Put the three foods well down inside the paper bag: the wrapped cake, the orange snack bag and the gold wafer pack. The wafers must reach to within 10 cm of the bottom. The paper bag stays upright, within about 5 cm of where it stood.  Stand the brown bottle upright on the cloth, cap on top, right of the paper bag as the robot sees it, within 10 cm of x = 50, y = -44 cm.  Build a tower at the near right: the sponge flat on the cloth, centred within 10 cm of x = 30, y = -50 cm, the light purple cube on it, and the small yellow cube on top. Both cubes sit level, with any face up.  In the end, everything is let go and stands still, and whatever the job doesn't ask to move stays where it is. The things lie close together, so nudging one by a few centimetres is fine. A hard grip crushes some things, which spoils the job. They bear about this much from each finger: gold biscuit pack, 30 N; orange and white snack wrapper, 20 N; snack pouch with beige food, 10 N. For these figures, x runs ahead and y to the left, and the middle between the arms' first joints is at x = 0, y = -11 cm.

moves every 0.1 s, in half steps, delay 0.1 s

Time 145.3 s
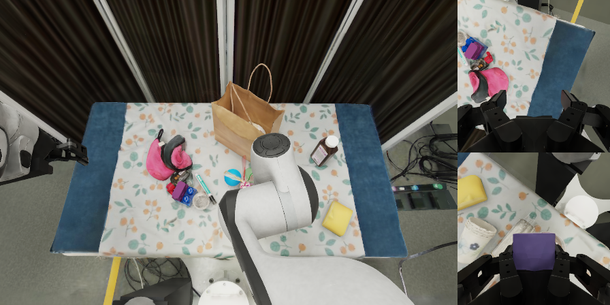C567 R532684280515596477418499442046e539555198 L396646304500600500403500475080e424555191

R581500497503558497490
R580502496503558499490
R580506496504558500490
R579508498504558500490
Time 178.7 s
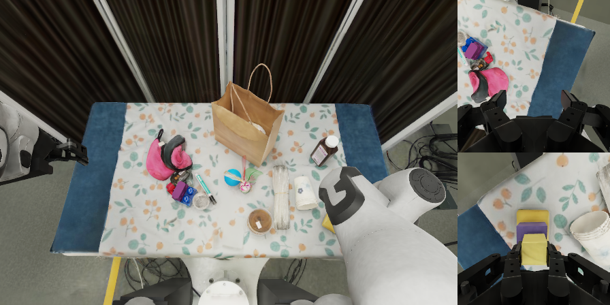C567 R589697282499600500415499553030e530558217 L396646304500600500403500475080e424555191

R502496494
R502496494
R502496494
R502496494
R502496494
R502496494499500497525
R502496494499500497525
R502498494498500499525
R500498494498500499517
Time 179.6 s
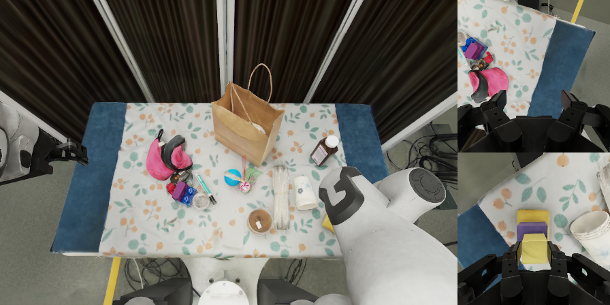C567 R589697282500600500415500552044e529558217 L396646304500600500403500475080e424555191

R500498496498500499506
hold
hold
hold
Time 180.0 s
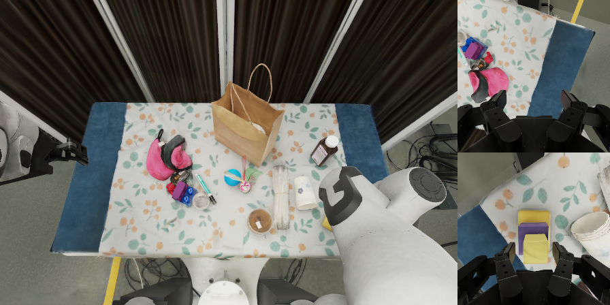C567 R589696282500600500415500552055e528558216 L396646304500600500403500475080e424555191

hold
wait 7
R499458502
R497416501
R500374504
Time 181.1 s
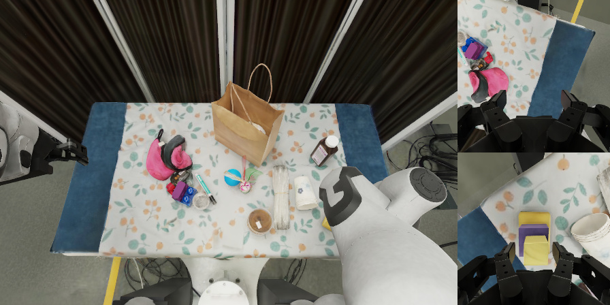C567 R589695281499600498415500553055e526559215 L396646304500600500403500475080e424555191

R505346509504498495500
R505336509505496493500
R504340506505496493500
R503388503504496495500
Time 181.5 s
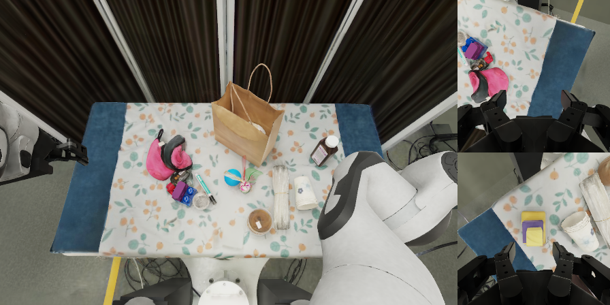C567 R589675281499600498416500554055e512564206 L396646304500600500403500475080e424555191

R503438503
R501478503
R498498504
R498502504500496504500
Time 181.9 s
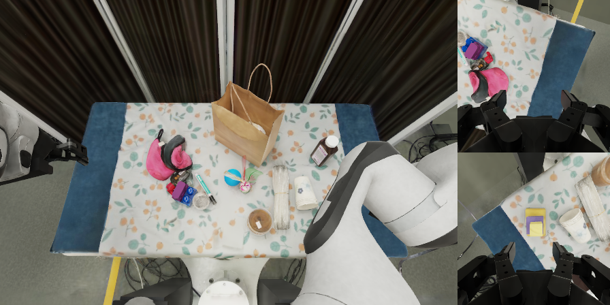C567 R589664281502600499416502554055e504569201 L396646304500600500403500475080e424555191

R500502504500496504500
R500502506500496504500
R500502506500496504500
R500502506
R500502506
R500502506
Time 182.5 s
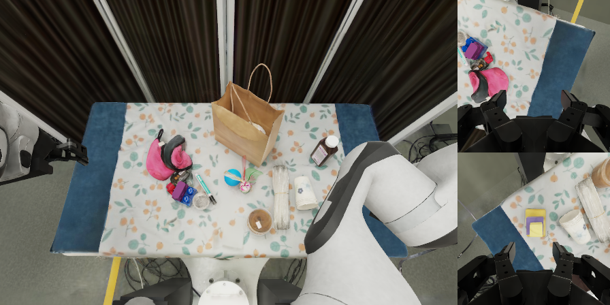C567 R589664281502600499415502553055e504569201 L396646304500600500403500475080e424555191

R500500506
R500498506
R500498504
hold
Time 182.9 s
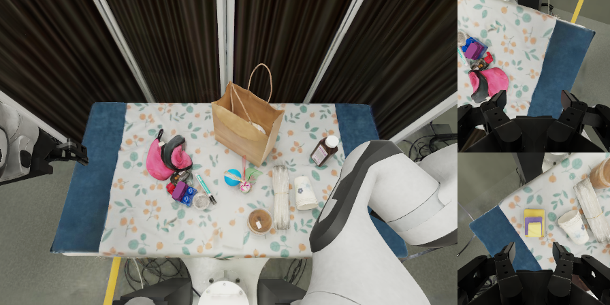C567 R589664282500600499415500552055e506568202 L396646304500600500403500475080e424555191

hold
hold
hold
hold
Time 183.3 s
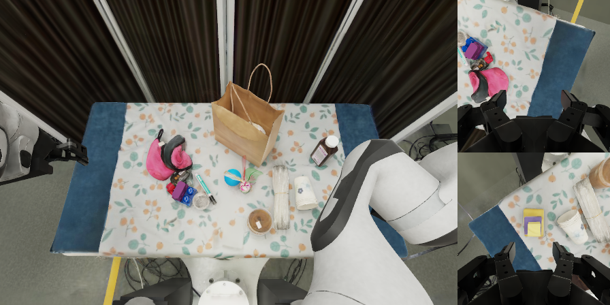C567 R589664282500600499415500552055e506568202 L396646304500600500403500475080e424555191

hold
hold
hold
hold
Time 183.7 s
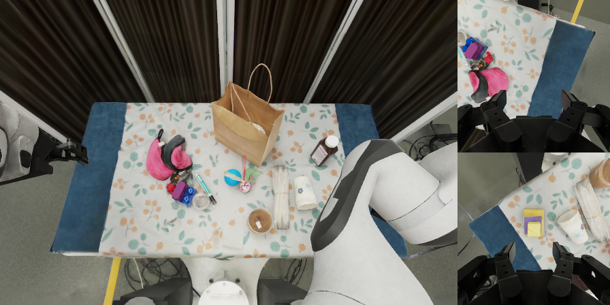C567 R589664282500600499415500552055e506568202 L396646304500600500403500475080e424555191

hold
hold
hold
hold
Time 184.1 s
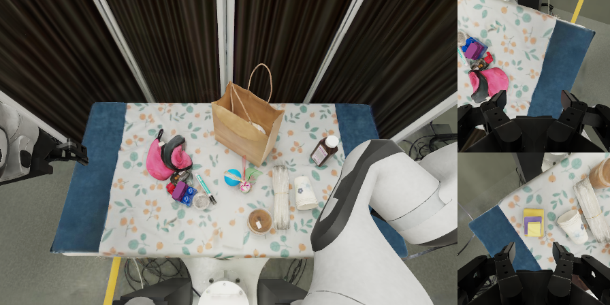C567 R589664282500600499415500552055e506568202 L396646304500600500403500475080e424555191

done
